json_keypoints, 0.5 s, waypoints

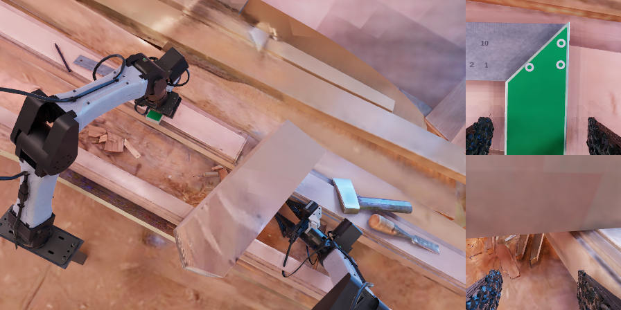R 353 -239 101, 38 90 -22, 92 -40 -6, 55. L 451 217 114, 30 1 -95, 10 -99 3, 68. Camera -1 -4 932, 46 -4 -89, 41 -88 25
{"right": {"points": [308.3, -347.0, 127.6, 318.9, -224.2, 102.9, 387.8, -253.9, 98.8]}, "left": {"points": [414.7, 216.4, 228.1, 455.0, 173.2, 114.8, 446.1, 260.9, 112.4]}}

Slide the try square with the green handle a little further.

{"right": {"points": [307.5, -347.3, 128.1, 318.8, -224.4, 103.0, 388.4, -255.3, 98.8]}, "left": {"points": [416.8, 215.6, 226.7, 457.0, 172.3, 113.3, 448.1, 260.1, 111.0]}}
